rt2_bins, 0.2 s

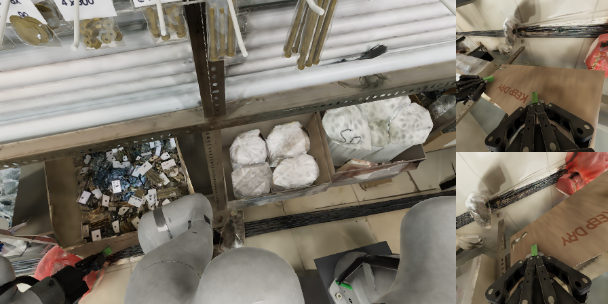R 275 148 114, 46 14 -88, 22 94 27, 0. L 248 376 116, 52 -55 -66, 16 82 -56, 0. Camera 100 -10 1002, 43 -10 -90, -22 -98 0

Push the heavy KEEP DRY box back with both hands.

0 138 130 131 131 128 127 255 137 130 130 136 126 129 255
